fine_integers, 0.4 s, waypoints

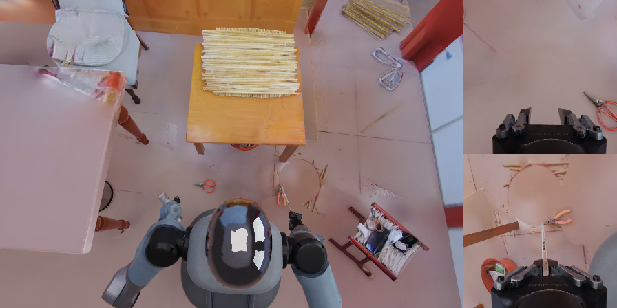R 149 -282 424, 50 3 -87, -85 23 -48, 8. L 188 361 261, 26 22 -94, 62 -79 -1, 45. Camera 48 17 1706, 29 2 -96, 6 -100 0
14918,-28155,42357,-16776,20979,-4150,778,18827,36118,26148,-28185,-9696,-4915,4468

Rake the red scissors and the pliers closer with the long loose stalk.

13704,-27594,44455,-18421,17478,-5239,0,18829,36126,26153,-28181,-9683,-4924,4364
